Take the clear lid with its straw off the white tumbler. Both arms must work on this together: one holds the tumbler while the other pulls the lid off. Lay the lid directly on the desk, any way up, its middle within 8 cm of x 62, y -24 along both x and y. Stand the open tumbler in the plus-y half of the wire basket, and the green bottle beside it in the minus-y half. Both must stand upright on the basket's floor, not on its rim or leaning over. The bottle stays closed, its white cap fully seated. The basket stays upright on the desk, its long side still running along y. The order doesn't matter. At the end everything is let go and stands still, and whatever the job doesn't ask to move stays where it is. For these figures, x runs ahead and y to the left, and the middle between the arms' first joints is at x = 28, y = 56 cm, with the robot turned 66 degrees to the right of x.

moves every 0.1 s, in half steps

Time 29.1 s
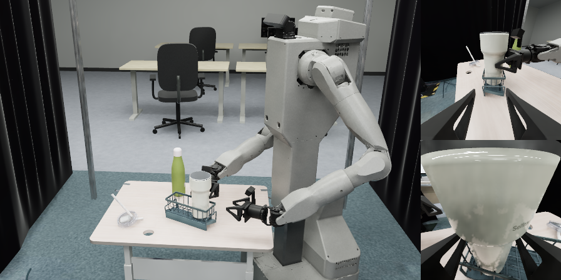C520 R490717659467509406406500533088e591686776 L523718639414505551551501586058e665664622

hold
hold
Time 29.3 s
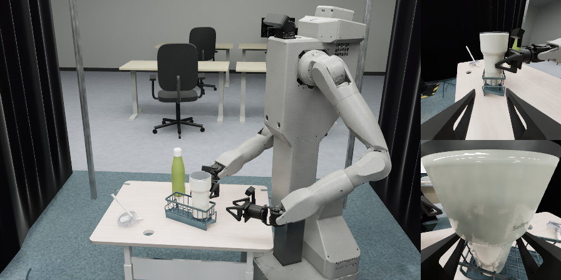C520 R490717659467508406405500533089e591686776 L523718639414505551551501586058e665664622

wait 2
R505498517
R510498533
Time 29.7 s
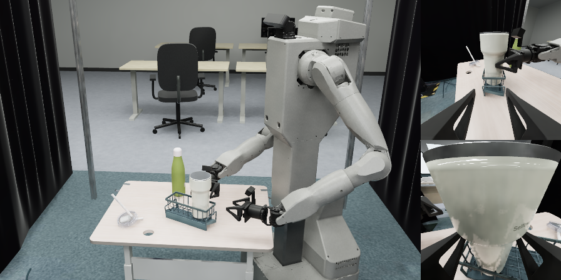C520 R491716660467508406405500533089e592686776 L523718639414505551551501586058e665664622

R517496555
R518500574503502499500
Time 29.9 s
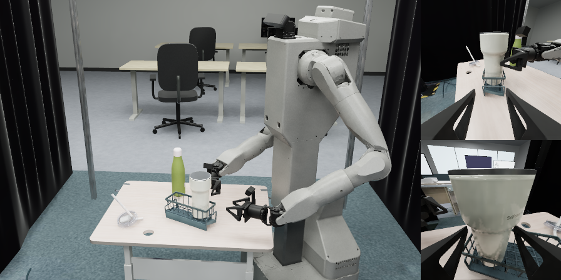C520 R492715665467508406406500533089e595685780 L523718639414505551551501586058e665664622

R515504558
R516506557503506499500
